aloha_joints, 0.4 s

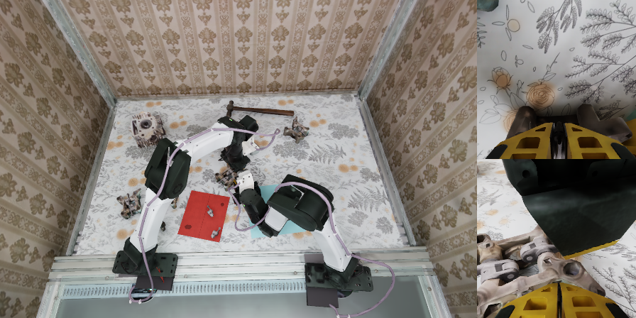R joints 57 123 37 66 29 11, 311 25 32, 85 42 -31, 44 -90 -1, 0. L joints -36 130 107 -64 0 9, 357 37 47, 2 -3 -100, -72 -70 1, 6. Camera -152 -30 946, 52 6 -85, 7 -100 -3
[-0.633, 2.272, 1.860, -1.120, 0.008, 0.163, 0.07, 1.001, 2.151, 0.644, 1.148, 0.510, 0.185, 0.00]

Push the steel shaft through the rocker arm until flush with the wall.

[-0.633, 2.272, 1.860, -1.120, 0.008, 0.163, 0.00, 0.999, 2.149, 0.651, 1.137, 0.502, 0.182, 0.00]
